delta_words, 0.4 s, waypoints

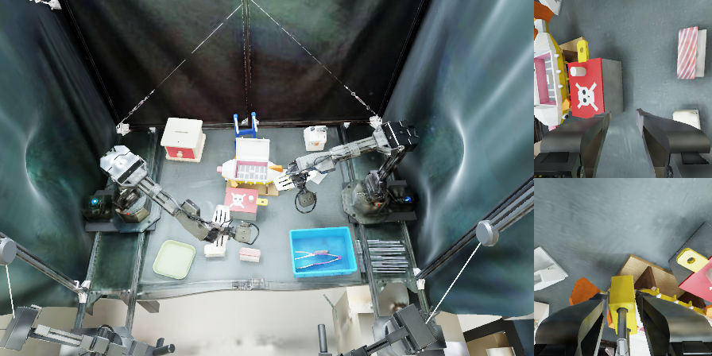R 98 1175 704, -10 97 24, -91 0 -41, 22. L -118 1191 546, 30 83 48, -12 53 -84, 26. Camera 1340, 1 85 53, 100 -1 0

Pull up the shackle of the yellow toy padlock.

R left 13 down 35 near 43 tipaway 1 ccw 28 tipright 1 close 12 L right 46 up 10 away 76 tipnear 22 cw 15 tipright 8 close 1
